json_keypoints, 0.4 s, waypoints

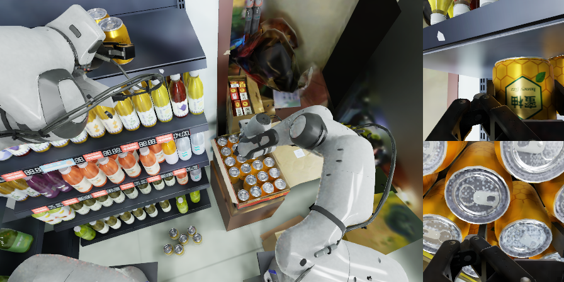R 641 -210 -701, 16 22 -96, -84 54 -1, 75. L 519 188 56, 83 -25 -50, 29 96 1, 65. Camera -21 -4 410, 55 -5 -84, -8 -100 0
{"right": {"points": [622.1, -236.7, -585.1, 680.7, -236.0, -700.2, 600.8, -184.5, -701.2]}, "left": {"points": [419.3, 218.5, 116.0, 531.2, 228.9, 56.2, 506.2, 147.7, 55.6]}}

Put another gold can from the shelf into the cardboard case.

{"right": {"points": [606.0, -237.1, -463.2, 662.4, -236.4, -579.1, 583.3, -184.9, -578.9]}, "left": {"points": [325.3, 204.9, 111.6, 431.4, 198.2, 51.7, 419.3, 155.2, 51.7]}}
